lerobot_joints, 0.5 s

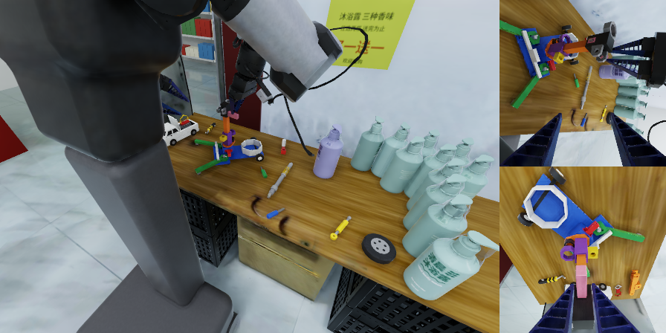R joints -47 -36 37 -97 -62 85 57, 372 -64 226, 2 27 -96, -99 12 1, 23. L joints 3 67 -47 -144 3 31 -20, 237 61 273, 53 -62 -58, 20 -57 80, 59. Camera -279 -440 585, 69 33 -64, 44 -90 1
{"right_j1.pos": -46.7, "right_j2.pos": -36.1, "right_j3.pos": 37.0, "right_j4.pos": -96.7, "right_j5.pos": -61.7, "right_j6.pos": 85.1, "right_j7.pos": 56.9, "right_grip.pos": 23, "left_j1.pos": 2.5, "left_j2.pos": 66.5, "left_j3.pos": -47.3, "left_j4.pos": -144.3, "left_j5.pos": 2.6, "left_j6.pos": 30.5, "left_j7.pos": -20.2, "left_grip.pos": 57}

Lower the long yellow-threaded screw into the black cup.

{"right_j1.pos": -38.1, "right_j2.pos": -46.7, "right_j3.pos": 40.5, "right_j4.pos": -110.6, "right_j5.pos": -50.6, "right_j6.pos": 77.4, "right_j7.pos": 45.1, "right_grip.pos": 22, "left_j1.pos": 2.5, "left_j2.pos": 66.5, "left_j3.pos": -47.3, "left_j4.pos": -144.3, "left_j5.pos": 2.6, "left_j6.pos": 30.5, "left_j7.pos": -20.2, "left_grip.pos": 58}
